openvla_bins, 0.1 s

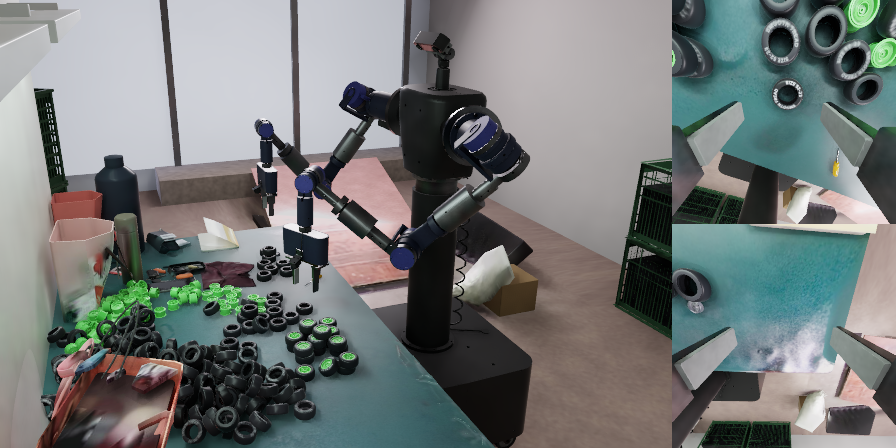R -265 -59 2378, -1 94 33, -36 -32 88, 90. L -90 176 1811, -1 94 34, -75 -24 62, 72. Camera 885, 0 -94 -34

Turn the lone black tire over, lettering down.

128 128 128 128 128 128 255 126 132 132 128 128 128 204
